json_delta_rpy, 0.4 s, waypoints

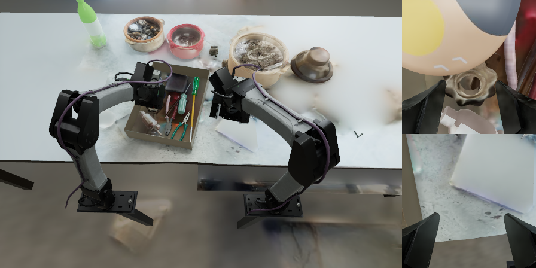R 298 -141 130, 45 -8 -89, -19 -98 -1, 86. L 416 181 37, 51 -10 -86, -20 -98 0, 65. Camera -150 -46 845, 46 1 -89, 2 -100 0

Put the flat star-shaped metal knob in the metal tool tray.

{"right": {"position": {"x": -0.4, "y": -0.4, "z": -0.3}, "rotation": {"roll": -0.1, "pitch": 0.0, "yaw": 0.2}, "grip": 1.00}, "left": {"position": {"x": -3.3, "y": 0.0, "z": -15.8}, "rotation": {"roll": 0.6, "pitch": 2.1, "yaw": 0.2}, "grip": 0.29}}
